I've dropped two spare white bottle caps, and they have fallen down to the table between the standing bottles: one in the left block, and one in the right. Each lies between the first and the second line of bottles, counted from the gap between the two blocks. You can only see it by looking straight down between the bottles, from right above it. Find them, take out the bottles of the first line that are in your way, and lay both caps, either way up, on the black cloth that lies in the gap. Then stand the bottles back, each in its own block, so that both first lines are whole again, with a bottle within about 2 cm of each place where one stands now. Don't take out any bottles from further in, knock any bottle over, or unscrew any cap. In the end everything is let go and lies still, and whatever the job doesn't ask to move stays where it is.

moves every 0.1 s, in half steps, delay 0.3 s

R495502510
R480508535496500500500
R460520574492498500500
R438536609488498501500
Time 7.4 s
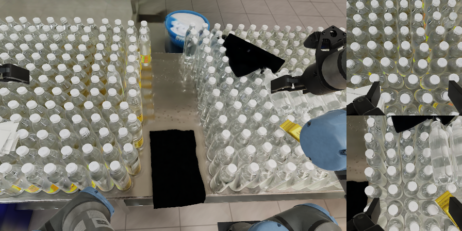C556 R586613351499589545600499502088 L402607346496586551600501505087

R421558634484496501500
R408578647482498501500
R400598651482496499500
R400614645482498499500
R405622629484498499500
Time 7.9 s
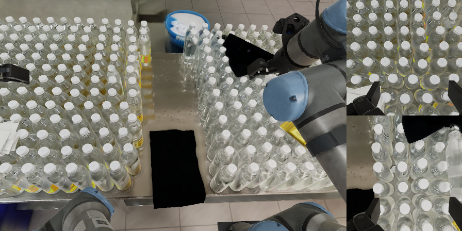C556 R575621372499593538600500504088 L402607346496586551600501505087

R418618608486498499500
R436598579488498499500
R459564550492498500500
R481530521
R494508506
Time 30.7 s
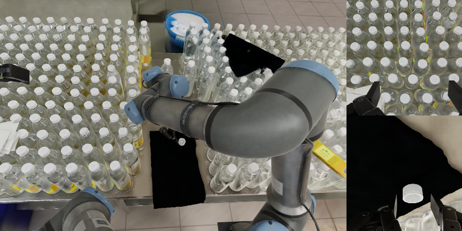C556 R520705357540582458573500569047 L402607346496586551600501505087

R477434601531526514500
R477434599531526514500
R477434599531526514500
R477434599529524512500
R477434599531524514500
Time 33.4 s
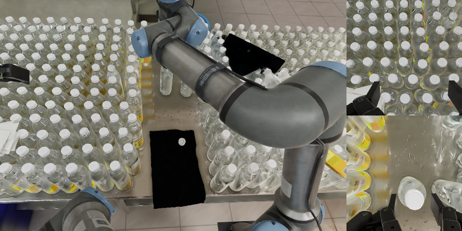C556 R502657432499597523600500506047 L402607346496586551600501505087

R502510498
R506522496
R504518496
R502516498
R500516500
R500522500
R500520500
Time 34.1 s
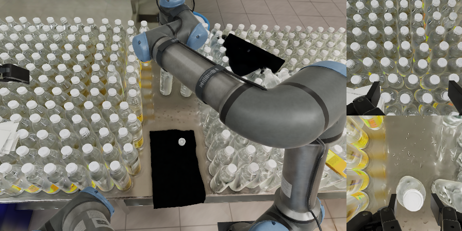C556 R503661431499597523600500506047 L402607346496586551600501505087

R500516500
R500514500
R500510500500500500460
R500508500500500500460
R500504500500500500460
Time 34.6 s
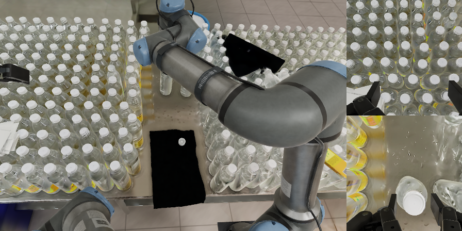C556 R503665431499597523600500506047 L402607346496586551600501505087

R500502500500500500470
R500502498498500500470
R500502498498500500470
R502490496
R506478492
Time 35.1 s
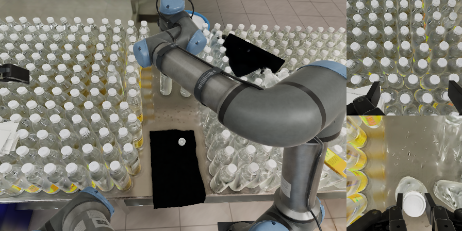C556 R503666431499597523600500506030 L402607346496586551600501505087

R511470487
R515464485
R511476489
R504488494
R500494498
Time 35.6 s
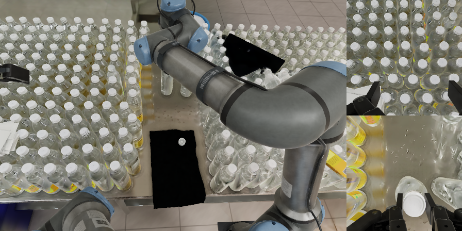C556 R504663430499597522600500506030 L402607346496586551600501505087

R500494500
R498494500
R498494500
R500496500
hold
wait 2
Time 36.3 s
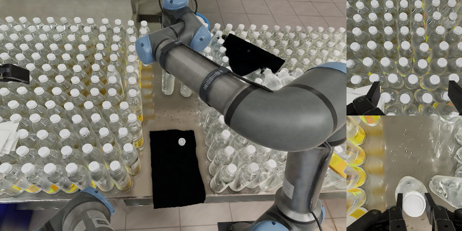C556 R505661429499597522600500506030 L402607346496586551600501505087

R510496491
R538490466
R578486432
R609486401
R626492378
R629502366
R621512370
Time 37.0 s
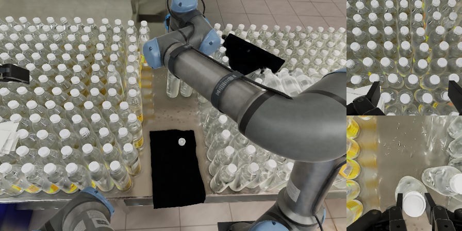C556 R514659420499597522600500506030 L402607346496586551600501505087

R598516393
R564514429
R528508469
R506504492
hold
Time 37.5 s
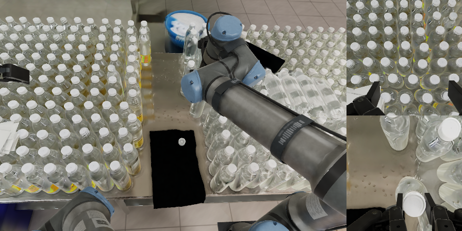C556 R540660393499597523600500506030 L402607346496586551600501505087

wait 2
R512504499
R522508497
R532510496
R532510496
R532508496
R528508497
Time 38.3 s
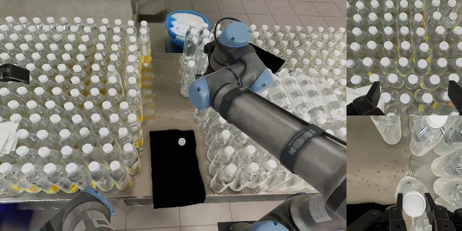C556 R545662390499597523600500506030 L402607346496586551600501505087

R520506499
R516508499
R516508497
R512510499
R508510498
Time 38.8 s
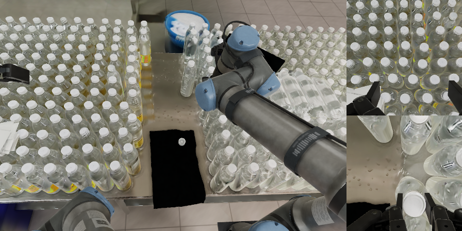C556 R551664390499597523600500506030 L402607346496586551600501505087

R502508500500500500516
R502504498500500500516
R500500500500500500516
R500502500500500500509
R500486500
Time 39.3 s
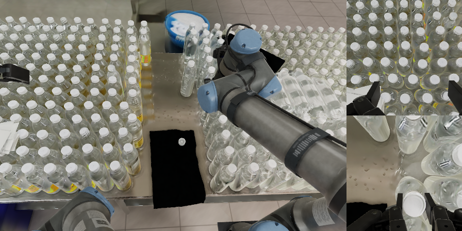C556 R553665389499597523600500506034 L402607346496586551600501505087

R500470500
R500456500
R500456500
R500472498
R500488498
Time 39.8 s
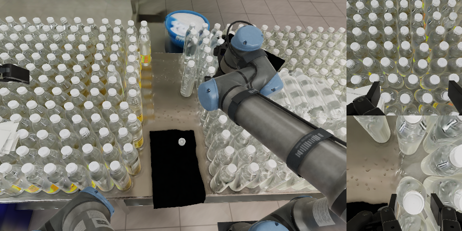C556 R553662390499597523600500506046 L402607346496586551600501505087

hold
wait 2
R493500512
R478494543
R454488586
R432486619
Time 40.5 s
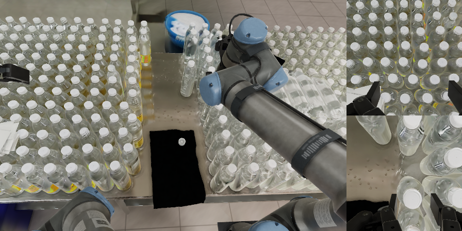C556 R552657390499597523600500506046 L402607346496586551600501505087

R419494638
R417504642
R423514630
R437516605
R458514568
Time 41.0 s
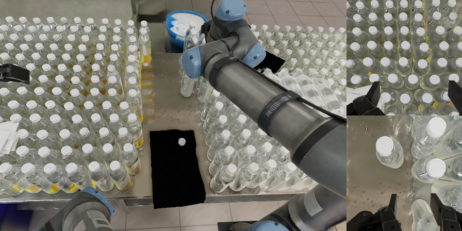C556 R540655412498597523600500506046 L402607346496586551600501505087

R482508531
R496504508
hold
hold
hold
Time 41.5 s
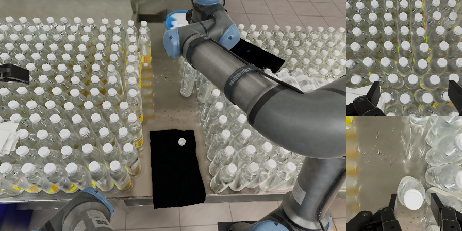C556 R529657430499597523600500506046 L402607346496586551600501505087

R502512498
R502522494
R502520494
R502518498
R500518500
R500524500
R500522500
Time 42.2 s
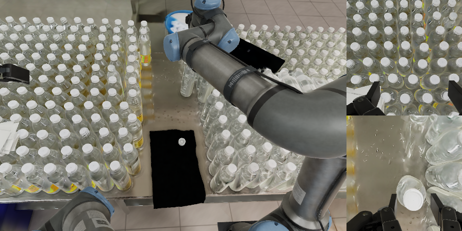C556 R529660429499597523600500506046 L402607346496586551600501505087

R500518500
R500516500
R500512500500500500460
R500508500500500500460
R500504500500500500460
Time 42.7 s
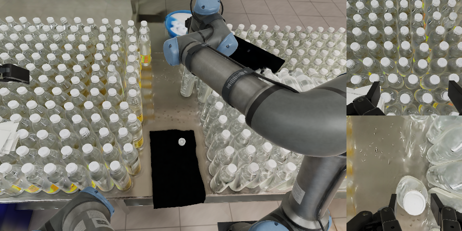C556 R529665430499597523600500506046 L402607346496586551600501505087

R502502500500500500470
R502502498500500500470
R502502498500500500470
R502490494
R503478490
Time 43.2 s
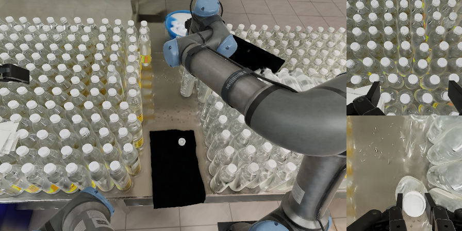C556 R529666430499597523600500506030 L402607346496586551600501505087

R505470482
R505466480
R505478484
R502488494
R500496500
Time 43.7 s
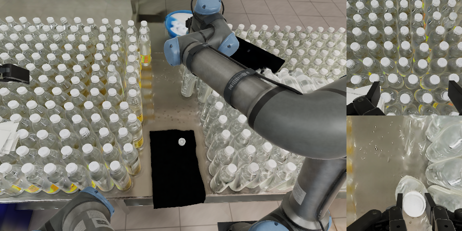C556 R530663427499597523600500506030 L402607346496586551600501505087

hold
R500496500
R500496500
hold
hold
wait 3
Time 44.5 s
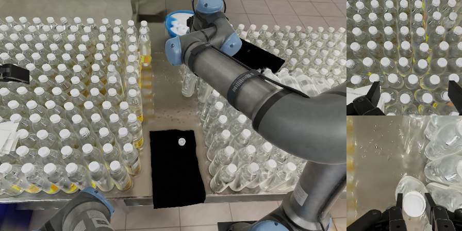C556 R530661426499597523600500506030 L402607346496586551600501505087

R509498474
R532498418
R553500365
R552504375
R527502433
R507502484
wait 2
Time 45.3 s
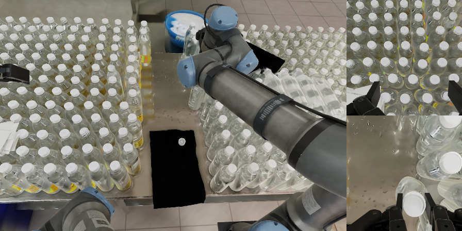C556 R538661406499597523600500506030 L402607346496586551600501505087

hold
R512504501
R524506501
R534508502
R532508502
R532508500
R532508500
R530506500
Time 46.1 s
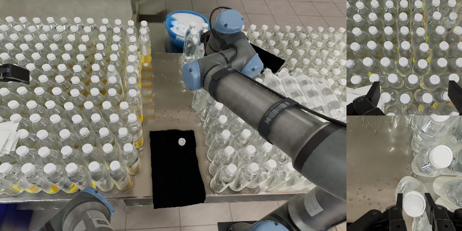C556 R543662405499597523600500506030 L402607346496586551600501505087

R524508501
R520510499
R512510499
R508512498
R502508500500500500516
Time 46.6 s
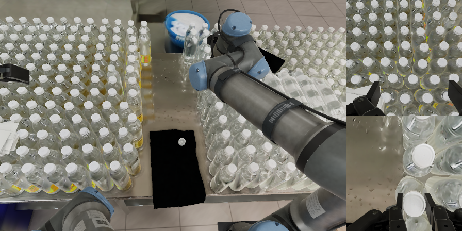C556 R549664405499597523600500506030 L402607346496586551600501505087

R502506500500500500516
R502502500500500500516
R502502498498500500509
hold
hold
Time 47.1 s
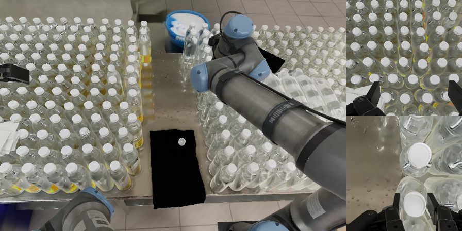C556 R550665406499597523600500506042 L402607346496586551600501505087

hold
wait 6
R500484500
R500468500
R500436498502500500540
R500418494502500500540
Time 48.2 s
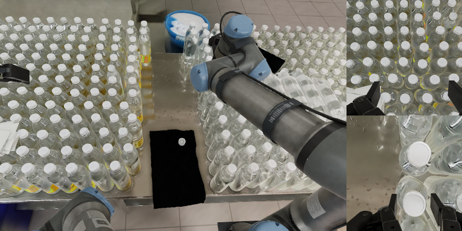C556 R550665405499597522600500506046 L402607346496586551600501505087

R498422492502500500540
R498440492500500500527
R498468496500500500514
R498484500
hold
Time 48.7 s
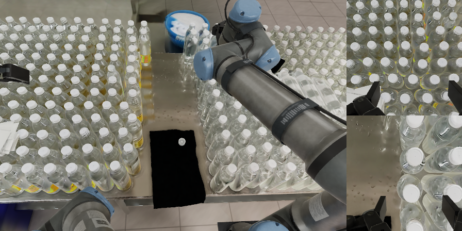C556 R550652404499597523600500506080 L402607346496586551600501505087

hold
R525476485
R585422442
R656362380
R691336328
R625394376
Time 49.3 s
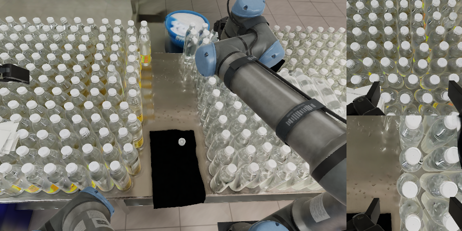C556 R553647402499597522600500506088 L402607346496586551600501505087

R598418383
R565448411
R554456425
R511490481
hold
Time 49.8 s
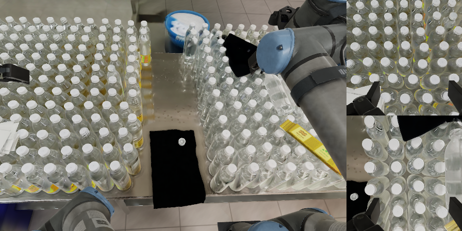C556 R584620374499597523600500506088 L402607346496586551600501505087

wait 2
L504496504
L515486517494500496500
L534472538488500491500
L555460559483502489500
L574456576481502489500
L595456591476500493500
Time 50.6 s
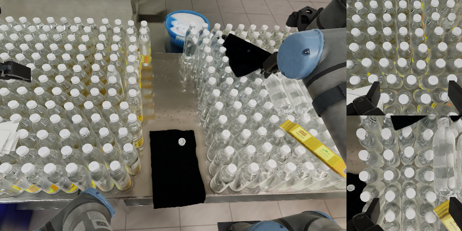C556 R588617368499597523600500506088 L404605347498587549600500505087

L619462602476500495500
L641470605478500501500
L655482598480500503500
L662492584484500507500
L653498568488500507500
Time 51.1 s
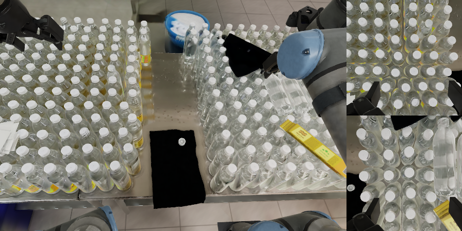C556 R588617368499597523600500506088 L425596367504594534600494505087

L628502547492500506500
L583504528496498504500
L538504510
L508502502
hold
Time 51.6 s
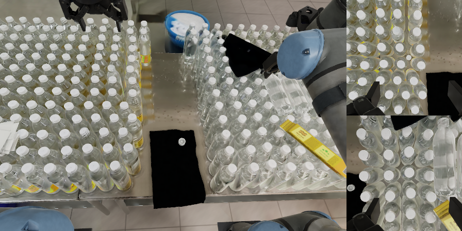C556 R588617368499597523600500506088 L458594383499597523600499506087

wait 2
L501514510
L506554532
L515612559
L522664575
L526694573
